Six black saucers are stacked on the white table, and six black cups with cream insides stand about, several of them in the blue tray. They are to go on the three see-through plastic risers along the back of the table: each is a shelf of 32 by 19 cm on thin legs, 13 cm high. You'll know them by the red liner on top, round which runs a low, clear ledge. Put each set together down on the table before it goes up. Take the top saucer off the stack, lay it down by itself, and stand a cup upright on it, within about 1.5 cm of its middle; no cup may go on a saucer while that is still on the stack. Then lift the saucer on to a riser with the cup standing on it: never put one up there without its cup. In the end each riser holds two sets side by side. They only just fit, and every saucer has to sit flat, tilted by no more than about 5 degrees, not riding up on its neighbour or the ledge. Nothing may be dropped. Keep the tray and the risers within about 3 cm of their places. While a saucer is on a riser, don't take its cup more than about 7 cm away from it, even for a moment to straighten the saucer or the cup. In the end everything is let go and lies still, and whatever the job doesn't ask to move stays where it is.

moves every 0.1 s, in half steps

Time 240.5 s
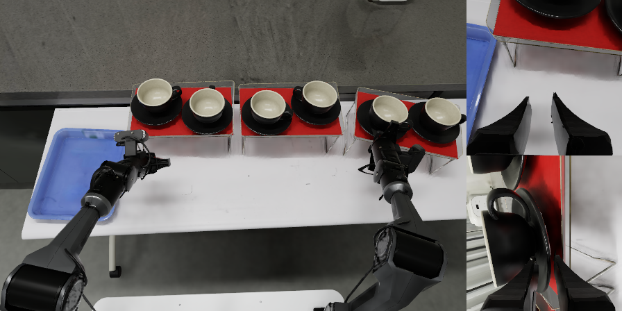C561 R613695380529547583486588455018 L445698356507580560599486508021

R498530494490500504500
R498528494490500504500
R495518484490500504500
R491504474490500504500
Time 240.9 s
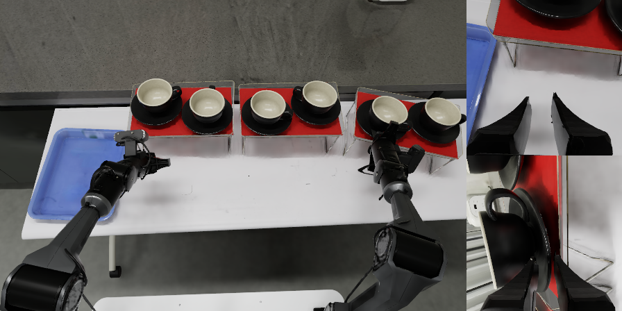C561 R613696379529548583485587454018 L445698356507580560599486508021

R488498463488500505500
R486494457488500505500
R481498443490500504500
R475502429490500504500
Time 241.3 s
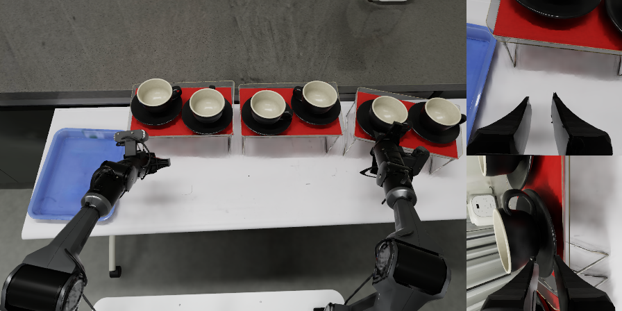C561 R611690373529549582486587453018 L445698356507580560599486508021

R474522423488500505500
R475532429488500505500
R479536439488500505500
R482536449488500505500
